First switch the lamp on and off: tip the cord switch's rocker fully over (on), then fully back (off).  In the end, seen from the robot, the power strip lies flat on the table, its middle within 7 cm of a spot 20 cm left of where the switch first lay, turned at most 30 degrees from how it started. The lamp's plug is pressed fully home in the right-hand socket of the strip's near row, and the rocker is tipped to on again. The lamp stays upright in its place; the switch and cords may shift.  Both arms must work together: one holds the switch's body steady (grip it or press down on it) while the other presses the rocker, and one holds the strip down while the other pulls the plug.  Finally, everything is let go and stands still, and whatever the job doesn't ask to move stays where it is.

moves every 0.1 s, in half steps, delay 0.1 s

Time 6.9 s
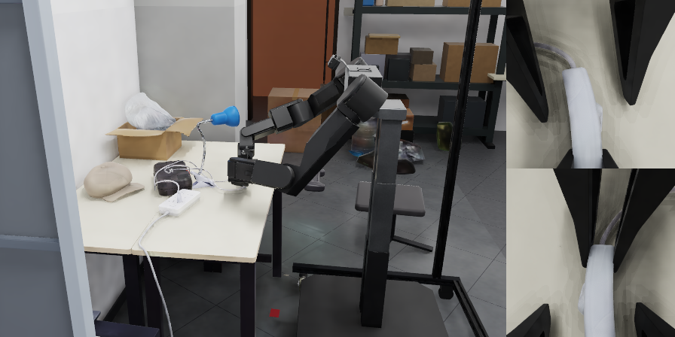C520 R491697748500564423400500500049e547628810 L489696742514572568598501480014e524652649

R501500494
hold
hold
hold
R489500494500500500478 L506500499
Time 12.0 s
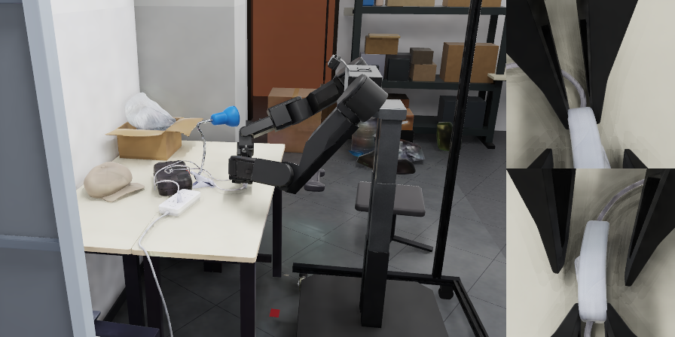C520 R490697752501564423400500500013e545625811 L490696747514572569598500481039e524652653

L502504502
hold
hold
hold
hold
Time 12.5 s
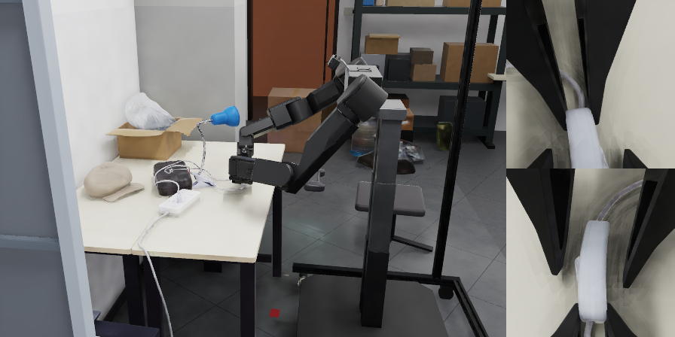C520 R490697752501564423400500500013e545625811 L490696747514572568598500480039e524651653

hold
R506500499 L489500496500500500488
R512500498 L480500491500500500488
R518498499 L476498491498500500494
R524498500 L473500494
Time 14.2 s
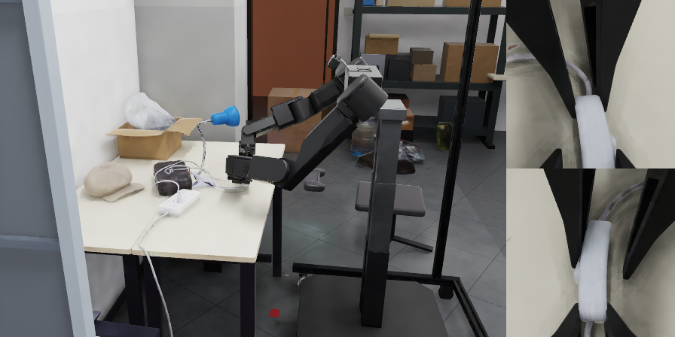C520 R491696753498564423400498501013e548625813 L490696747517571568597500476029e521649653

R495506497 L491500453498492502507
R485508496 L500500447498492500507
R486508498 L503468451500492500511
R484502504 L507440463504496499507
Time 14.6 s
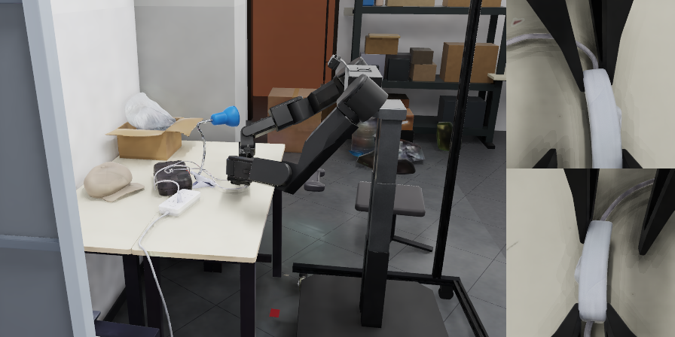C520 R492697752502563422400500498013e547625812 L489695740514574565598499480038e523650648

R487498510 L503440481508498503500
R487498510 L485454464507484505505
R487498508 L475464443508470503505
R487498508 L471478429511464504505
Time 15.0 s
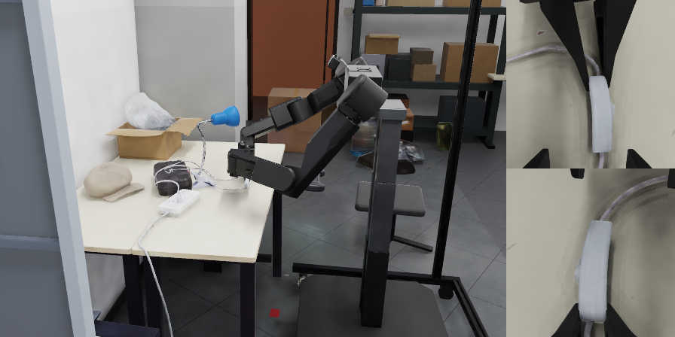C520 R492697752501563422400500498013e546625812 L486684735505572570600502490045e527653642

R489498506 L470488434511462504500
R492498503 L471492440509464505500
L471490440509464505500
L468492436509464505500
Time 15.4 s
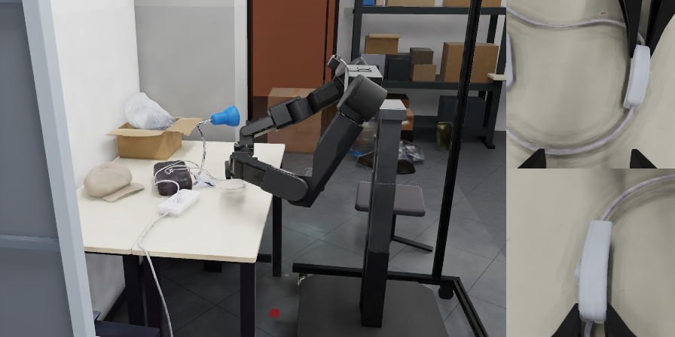C520 R490697753500564423400500499013e546625812 L479682725484567572598504518047e536659634

L468492436509464505500
L468492434507462505506
L470492436507462505506
L470490436507464505505
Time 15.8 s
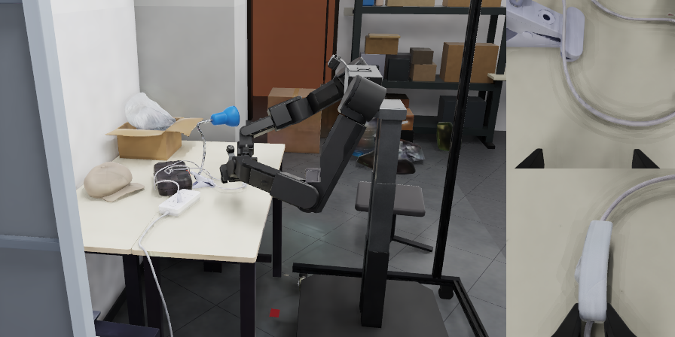C520 R490697753501564423400500499013e546625812 L471681715463563569590505544052e544663631

L470492436507464505500
L468490436509462507500
L471492442509464505500
L473494443508464503500
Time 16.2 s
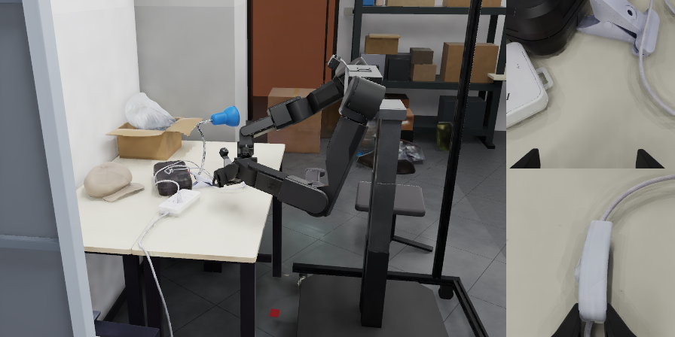C520 R490697753500564423400500499013e546625812 L462680703444559558575505566054e551666630

L473488451511464504500
L471488452511464504506
L468494448509464505506
L458500450509468505505
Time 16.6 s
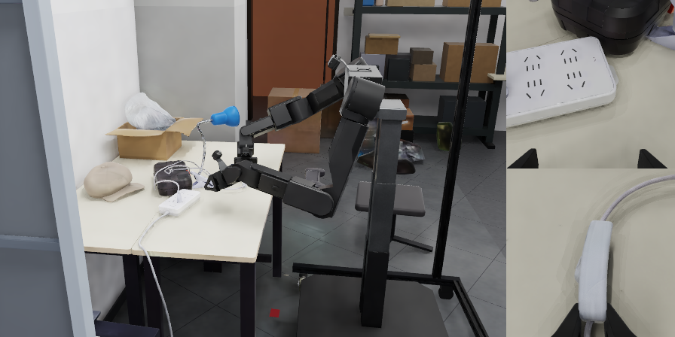C520 R490697753500564423400500499013e546625812 L454678693428553544554504584059e554668633

L457510454508472501500
L459518457504476499500
L457514470502486500500
L459510482
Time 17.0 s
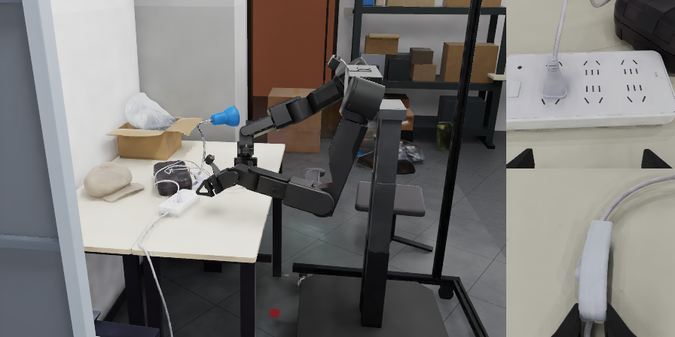C520 R490697753500564423400500499013e546625812 L447680687421550535541501591061e554669636

L463512483
L473514484
L479514483
L479510481
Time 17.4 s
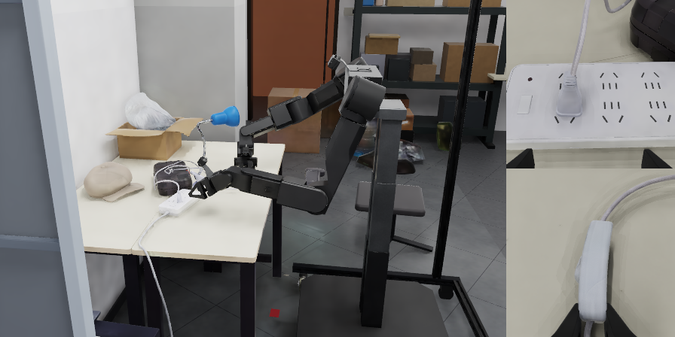C520 R490697753500564423400500499013e546625812 L441682686421550534541501591061e549667637

L481506481
L483504480
L483504482
L481504483
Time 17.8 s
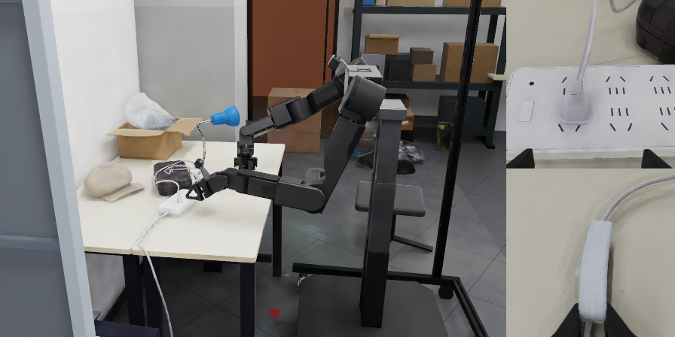C520 R490697753500564423400500499013e546625812 L438683686421550535541501591061e547666637

L487502482
L493502483
L497500482
L497500482
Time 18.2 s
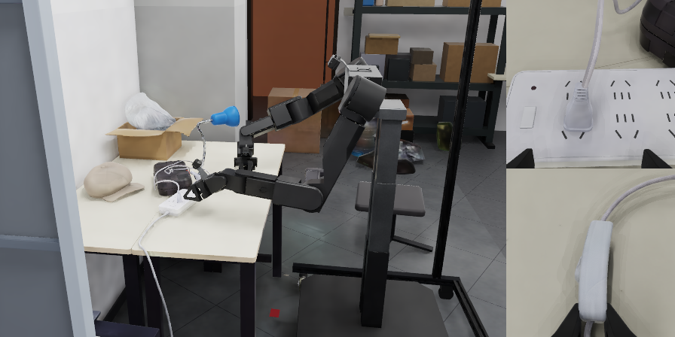C520 R490697753500564423400500499013e546625812 L437683686421550534541501591061e546665637

L497498482
L497498482
L498500484
L498500488
L499500494
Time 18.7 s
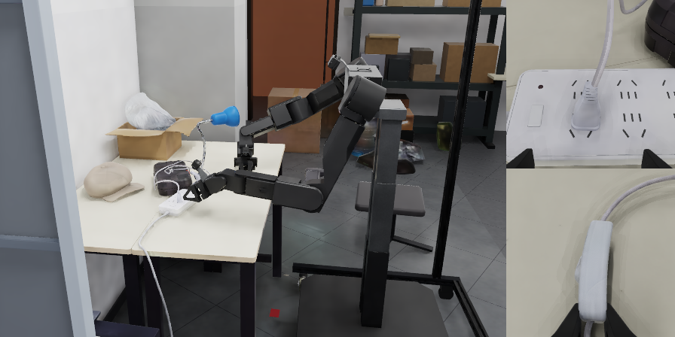C520 R490697753500564423400500499013e546625812 L437683684421550534540501592061e546665636

hold
hold
hold
R500498500500500500521 L483504509502498500500
R500496500500500500521 L464508517
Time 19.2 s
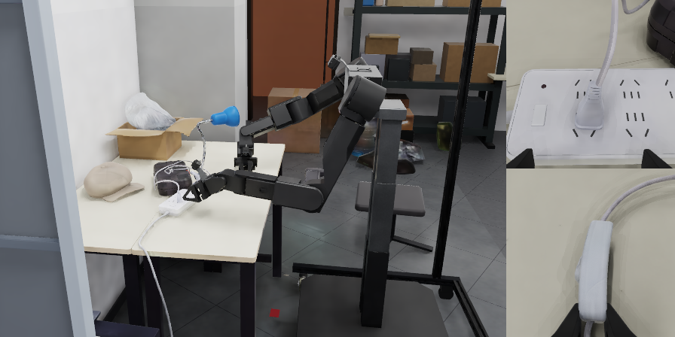C520 R490697753501564423400500499016e546624812 L436683684420550534540501592061e544664636

R500482500500500500523 L455512525
R500468498500502500509 L456514533
R499452496 L471522537
R500444498 L485526535
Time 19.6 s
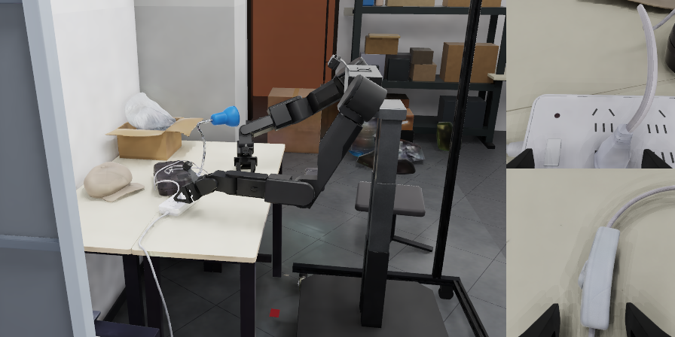C520 R490694752501566424400502500038e546624812 L426685684419549533537499593061e538661638

R498450502 L492522529
R498466498 L496512527
R499470496 L500506526498502500495
R504472497e500478512 L502504528498504502495
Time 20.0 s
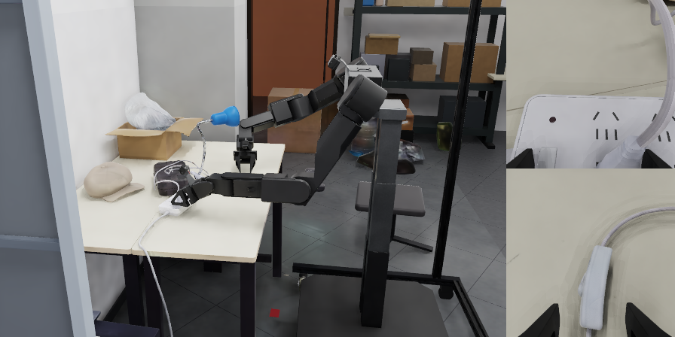C520 R490689752501566424400501500038e547622815 L425688684419550532537500593059e536660640

R500468500e500476514 L504506528
R505474507 L504508526
R508478499 L504506526
R510480497 L503506524
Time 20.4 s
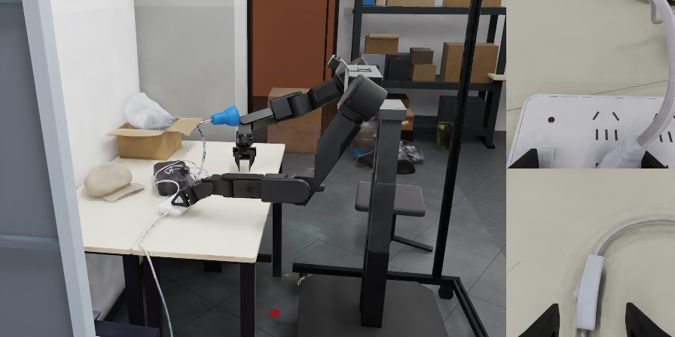C520 R489685753500565424400500501038e547619816 L425689684419549532537500593056e536660640

R506478499 L504504526
R504480499 L504502526500504500488
R502486500 L502500526500504500488
R504490499 L502500524498502500494
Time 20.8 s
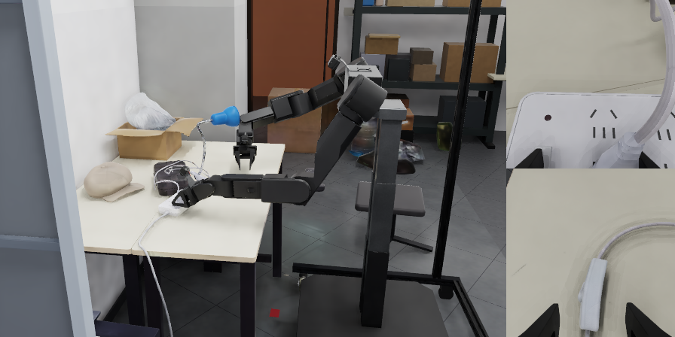C520 R489683753500565424400501500038e547619816 L425689685420549533538499593043e536660640

R504490499 L501502520
R504490499 L503500520
R504490499 L502498512
R504492499 L501498504500500500465
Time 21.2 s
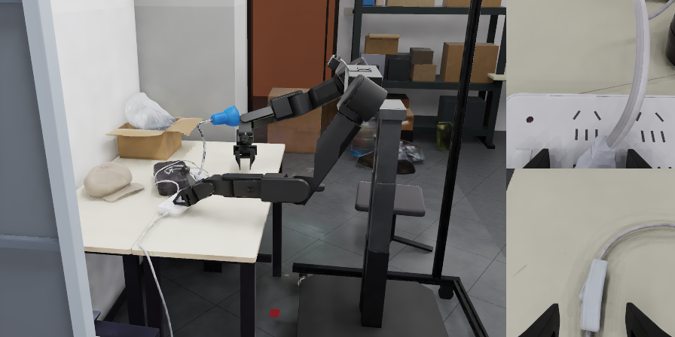C520 R490683753500565424400500500038e547618817 L425690687420550533538500592043e535660641

R502496502 L498498502500500500465
L498498502500500500478
L500498502500500500486
L500498502500500500486
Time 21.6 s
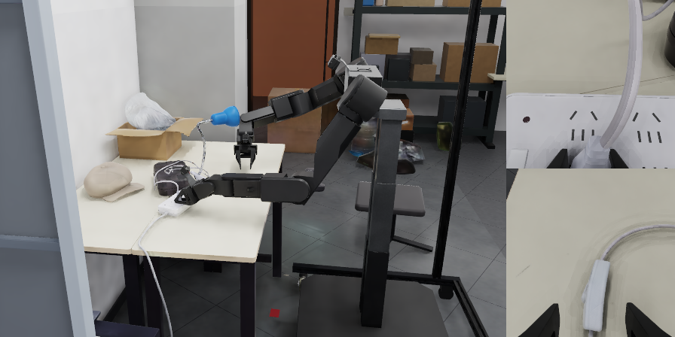C520 R490682753500565424400500500038e548618817 L425690688420550533538500592022e536660641

L500498502500500500486
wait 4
R500498470498508500500 L514500500
R499498439496516501500 L528500496
R512504432494512501500 L532498495
R524514428493510497500 L549498489
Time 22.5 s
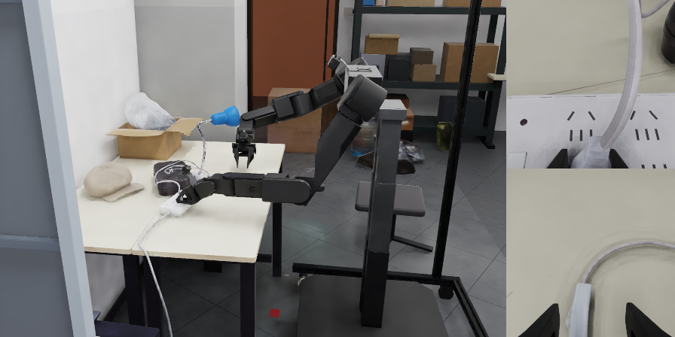C520 R488680746491564423401499510038e549620817 L429690688420550533539500592022e539662641

R515508421493514497500 L564498483
R512502428494512499500 L564500481
R514502417492510499500 L564498479
R513502411494514499500 L567498472500500502490
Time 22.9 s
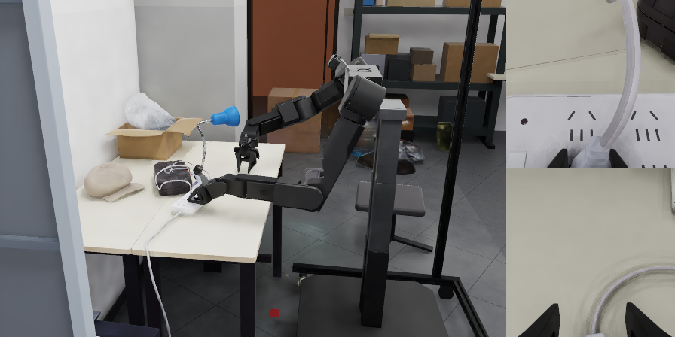C520 R487681735481562424403499524038e552626815 L440690689421550534539499592022e549667639

R516502419494510499500 L562500471
R520498414490510499500 L564500470
R510500416492516499500e511558462 L569500472
R516502419492510499500e508556460 L565500472498500502490
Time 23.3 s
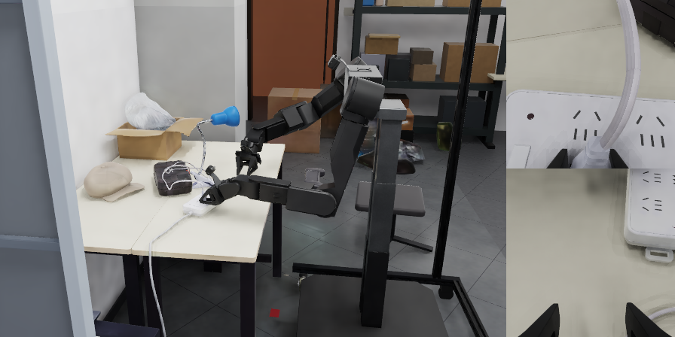C520 R487681722470561426407499536038e552633811 L452690687421550535540499592022e560671636

R512506413492506499500 L564500470
R499514427498506500500 L564500468
R494514434498504500500 L565500472498500500490
R502514455 L539500478
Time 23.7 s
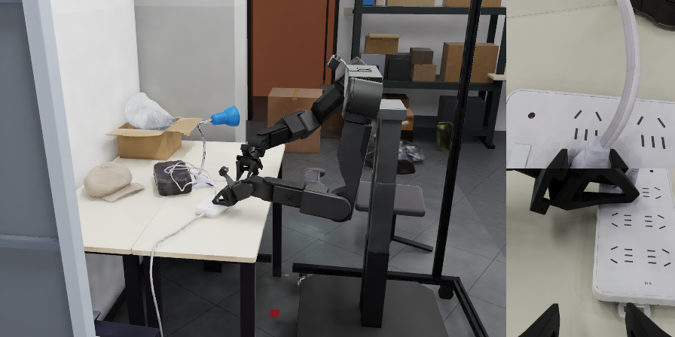C520 R486680708467557425409500541038e551640804 L464690684420550535540499592022e570673633

R499522468 L532500481
R494530473 L534500481
R492532471 L538502482
R494528473 L532502481
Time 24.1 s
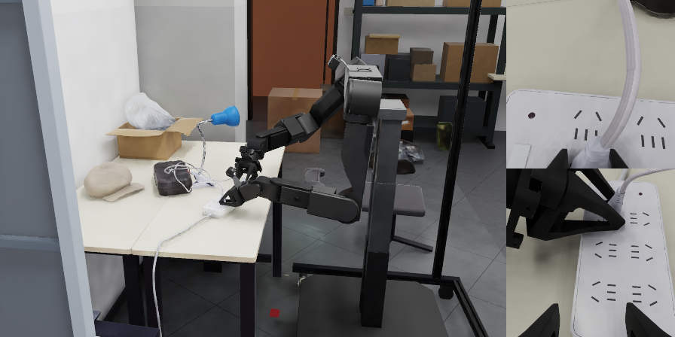C520 R485681703466556425409500540038e549643799 L469690684421550535540499592022e576674632

R495526481 L526502482
R496526484 L524502482
R496526484 L524502482
R495524482 L524502482
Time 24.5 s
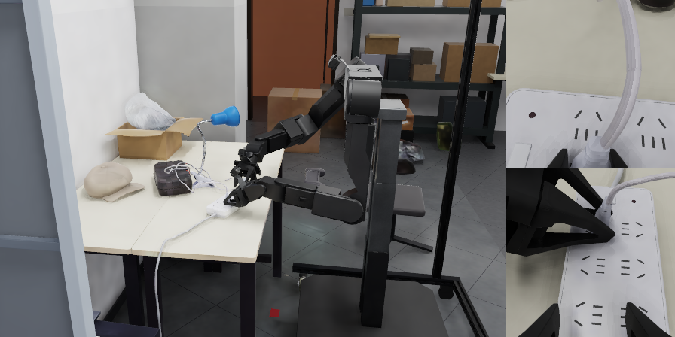C520 R484683700467557424409500541038e548644796 L472690683421550535540499592022e579674631

R495524482 L523502480
R496520486 L517502481
R497516492 L512502482
R497514496 L508502485
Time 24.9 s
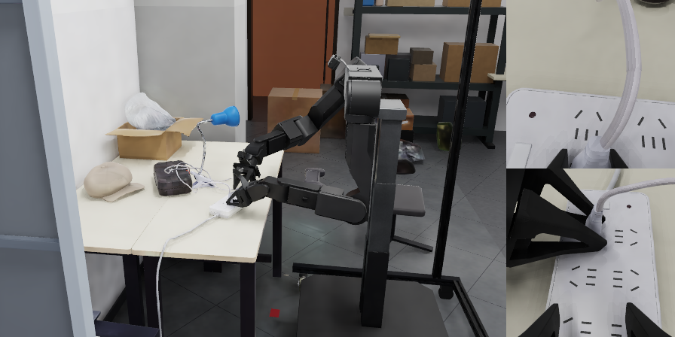C520 R484684698467557424409501540038e547644794 L474690683421550535540499591022e581674630

R497514496 L508502485
R497514496 L508502485
R497514496 L506502487
R499510496 L503502490
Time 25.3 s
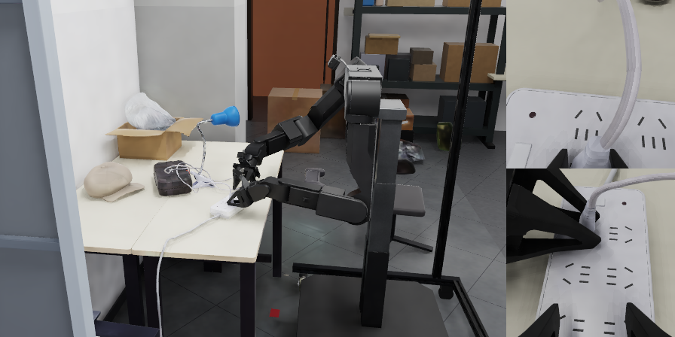C520 R483685698467558425409501541038e547644794 L475690682421550535540500591022e582674630

R500506498 L501502494
L501502494
L501502496
L499502496
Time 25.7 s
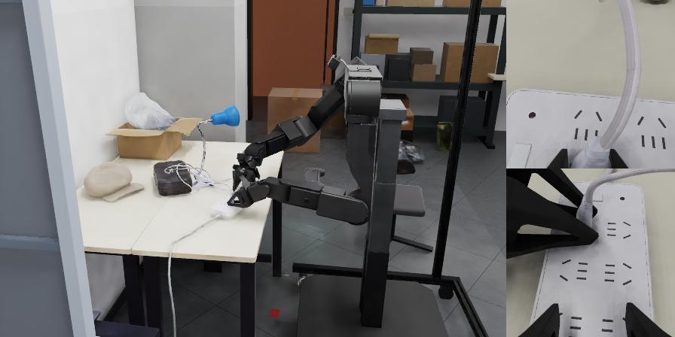C520 R483686698467558425409501541038e546645793 L475690681421550535540500592022e582674629

hold
hold
hold
hold
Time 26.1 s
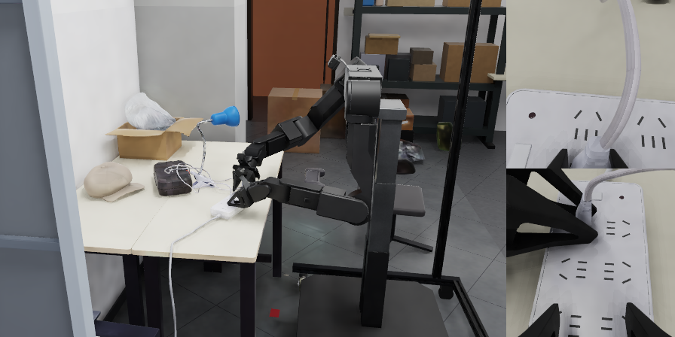C520 R483686697467558425409501541038e546645793 L475690681421550535540500592022e583673629

hold
hold
R491502479500506500500
R484506458500512500500
R487506439498510498500
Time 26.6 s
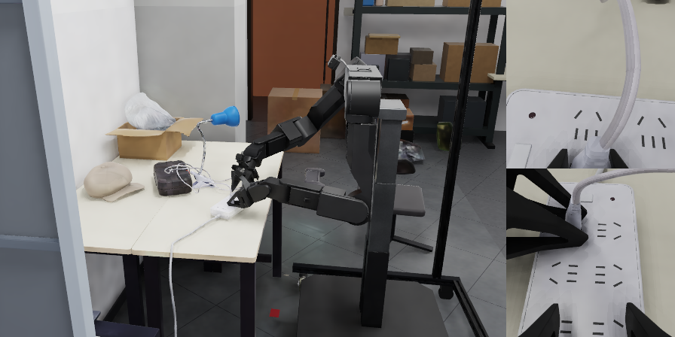C520 R480685695462558428411499545038e545645790 L475690681421550535540500592022e583673629

R491508441498508498500
R498526472499506496500
R507536493
R513544506
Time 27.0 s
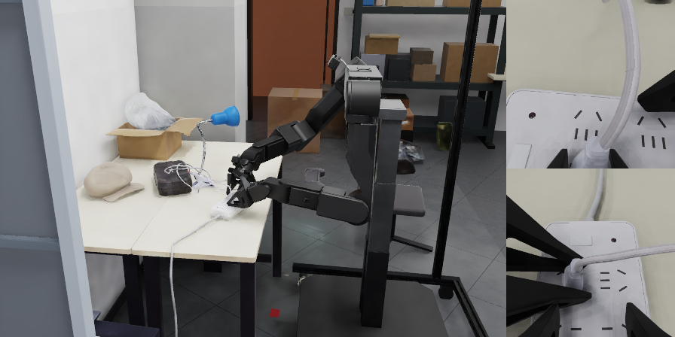C520 R477686687459557428413499549038e543648783 L475690680420550534540500592022e583673629

R515540508 L501500504
R521542507 L501500504
R524548511 L501500504
R527560516 L501488504502502502490
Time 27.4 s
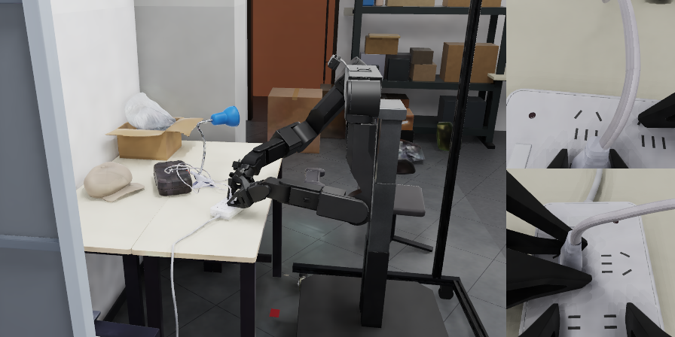C520 R478690687458555427413499549038e544649783 L475690680420550534540500592022e583673629

R533576519503500493500 L499478504505502503490
R538588523507500491500 L499468504505502505490
R543602528510502486500 L499458508505502509490
R543600530512502484500e533526501 L497446510505502509490
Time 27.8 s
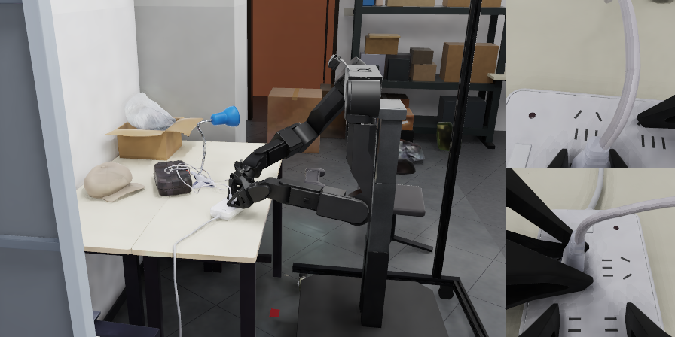C520 R478690686457549424412497548038e545650782 L475689679421550534540500592022e583673628

R543600532514502484500 L498434512506502511490
R539600535514506482500 L496438515508502513490
R537600535515506482500 L494440515508502513490
R537600535515504482500 L494440517508502513490
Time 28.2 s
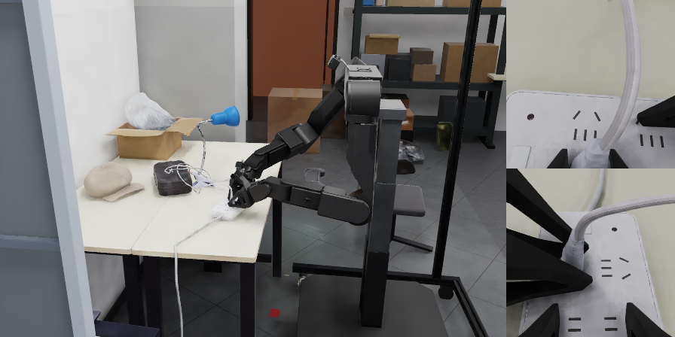C520 R479690685457547423412496547039e546650782 L476689679421552534539500592022e583673628

R537600535515504482500 L492440517508504513490
R538600537515504482500 L492442517508504515490
R538600537517506481500 L492440517506504515490
R527572530517506481500 L492444515506502513490
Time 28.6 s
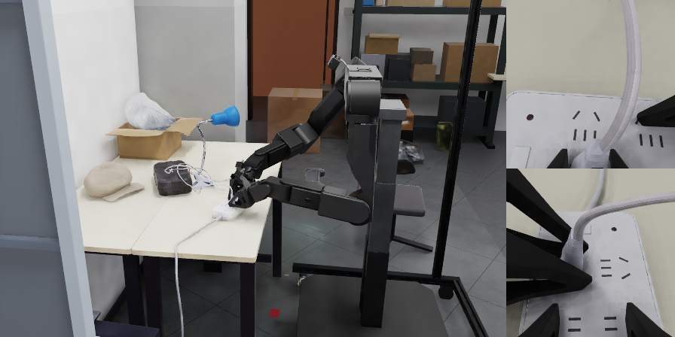C520 R479689685457548423412496547039e545650782 L476687678421550534540500592022e583673628

R519544521515504482500 L492458513505502509490
R515530518512504484500 L498522500499498494490
R509504517508502489500 L511554494496498484490
R506474513505502491500 L513548494493498483490
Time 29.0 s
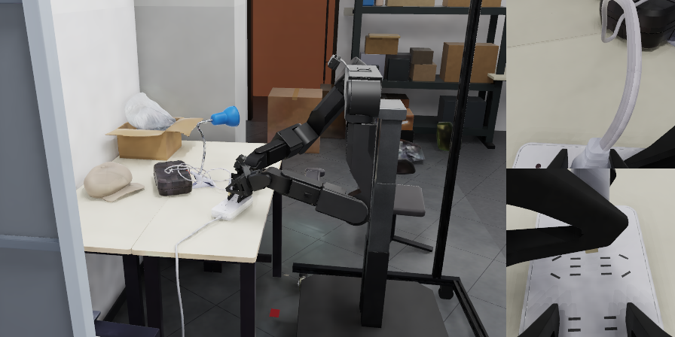C520 R479690686459556428412498548039e545650782 L474677681417543537541500591022e582673628

R499448508 L515534494494500485490
R504442516 L512524496495500491490
R507436521494500503500 L508518497
R521460545490500503500 L508518497
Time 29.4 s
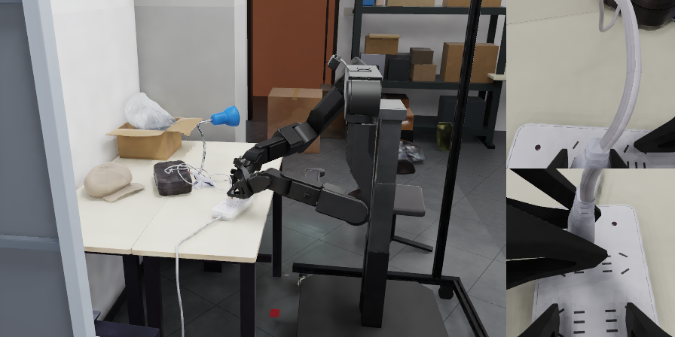C520 R480684688461559430413500549039e546649785 L475680680420548536541500591022e582673628

R533484562487500506500 L507518495
R538502569488502504500 L507518495
R548512566490500499500 L505516495
R545502558488498502500 L504512497
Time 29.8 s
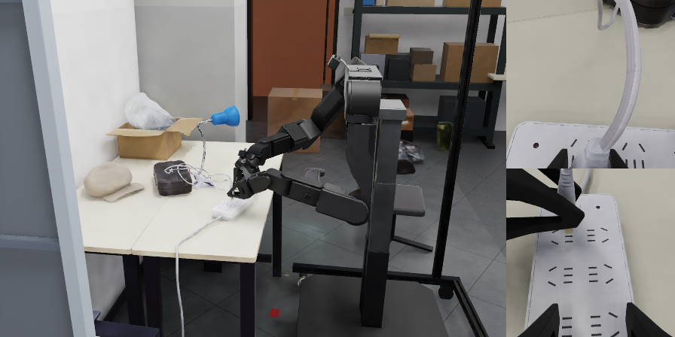C520 R485683700458553426413500549039e553649795 L476680680420548536541500591022e582673628

R536494555488500504500e559506546 L502508498
R526496539494500501500e545508530 L501508496
R524498529494500503500 L501506496
R522492527493500505500
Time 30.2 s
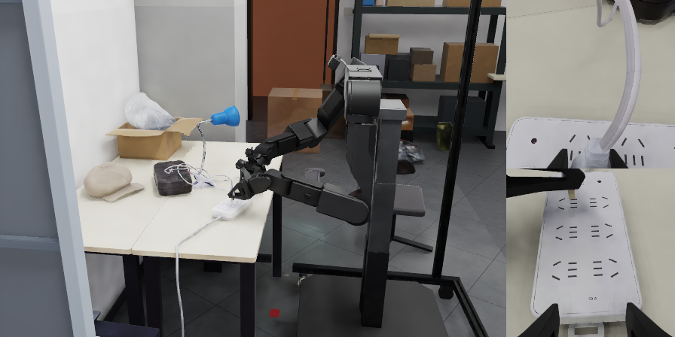C520 R490683707458548423413500548039e561649802 L476681680420549536541500591022e582673628

R523496535
R523502531496500501500
R519496519
R517496518
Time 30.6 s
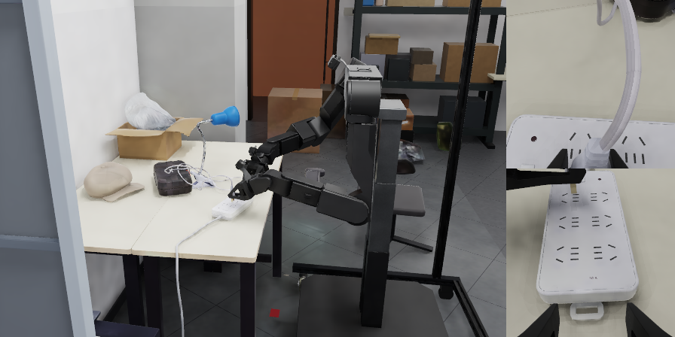C520 R492684712457545422413501549039e565648805 L476681680420549536541500591022e582673628

R517496518496500503500
R517494518
R517498520
R514494516
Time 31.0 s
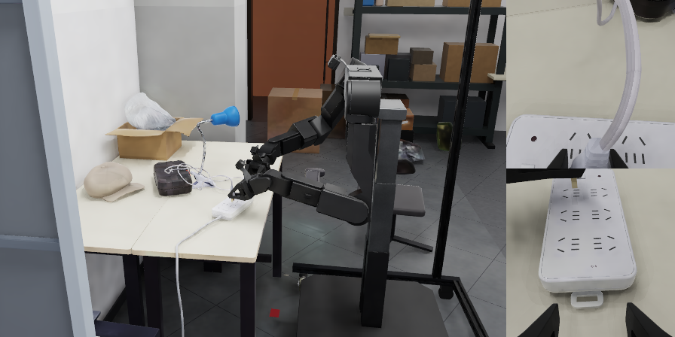C520 R494684715456544422413500549039e566648807 L476681680420549536541500591022e582673628

R511494508
R510494503
R510494501
R510494503
R510494503
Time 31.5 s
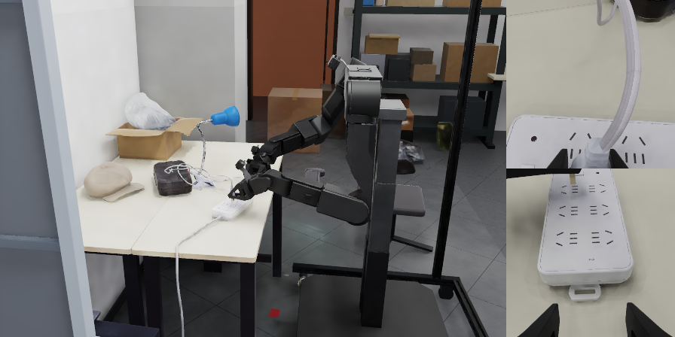C520 R494684716456544422413500549039e567648808 L476681680420549536541500591022e582673628

R507496503
R503496504
R502498500
hold
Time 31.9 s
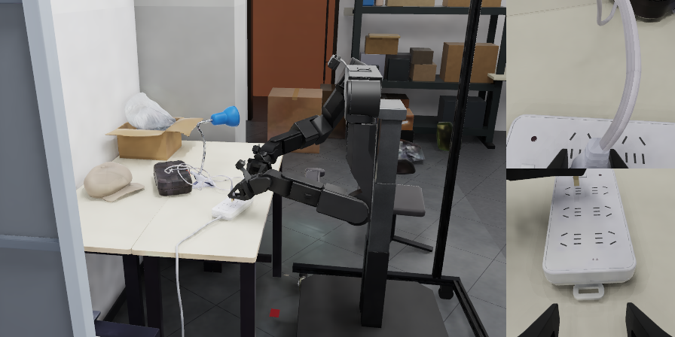C520 R495683716456543421413500549039e568648809 L476681680420549536541500591022e583673628

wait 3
L514500526500502500490
L527498549502506500490
L528496554506508499490
L526490551504506501490
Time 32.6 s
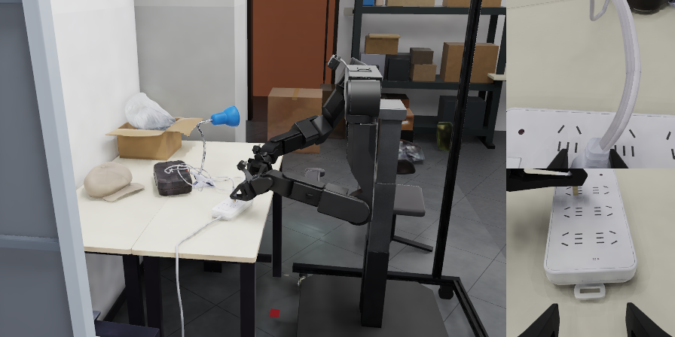C520 R495683716456543421413500549039e568648809 L479684685422551537543500591022e584674630

L518482542503506504490
L521482545504506501490
L520484540502506502490
L515482532505504503490
